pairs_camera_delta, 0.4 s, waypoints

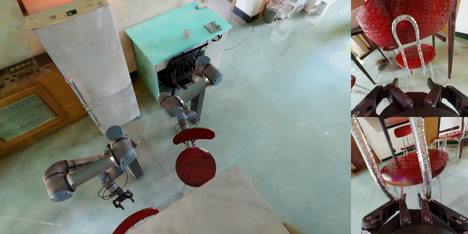R 145 272 1979, 32 94 12, -94 30 14, 37. L -351 668 1586, 58 79 22, -80 60 -5, 88. Camera 1455, 0 -51 -86

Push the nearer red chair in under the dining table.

R: position x=+0 y=+1 z=+0 grip=+1 | L: position x=+0 y=+0 z=+0 rotation rx=+0.0 ry=+0.1 rz=+0.1
